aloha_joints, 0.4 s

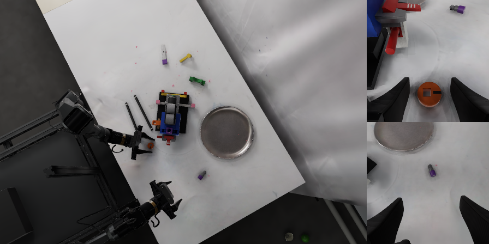R joints 4 48 -34 0 40 -1, 233 -283 203, 67 3 -74, 6 -100 1, 77. L joints -69 121 -33 -31 -55 2, 228 -45 18, 67 -56 -49, -64 -77 1, 54. Camera 310 -223 1442, 8 14 -99, 88 -48 0
[-1.211, 2.105, -0.573, -0.546, -0.963, 0.028, 0.55, 0.062, 0.839, -0.587, 0.001, 0.706, -0.010, 0.77]

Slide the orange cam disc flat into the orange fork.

[-1.206, 2.107, -0.577, -0.547, -0.947, 0.040, 0.54, 0.071, 0.848, -0.578, -0.013, 0.721, 0.006, 0.78]
